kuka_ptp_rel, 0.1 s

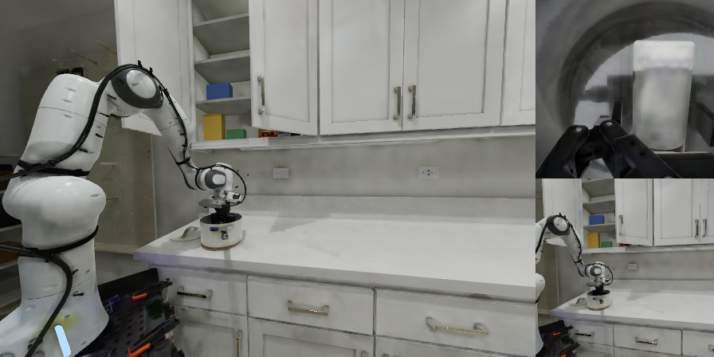R joints 29 13 -8 -133 1 141 -4, 467 184 38, -8 -4 -100, -40 92 0, 64. Camera 153 -599 350, 61 79 -5, 79 -61 -2

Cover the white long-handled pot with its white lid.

PTP_REL {A1 -0.03, A2 -2.11, A3 -0.05, A4 -0.58, A5 -0.23, A6 -0.64, A7 0.07}
GRIP(63.2)
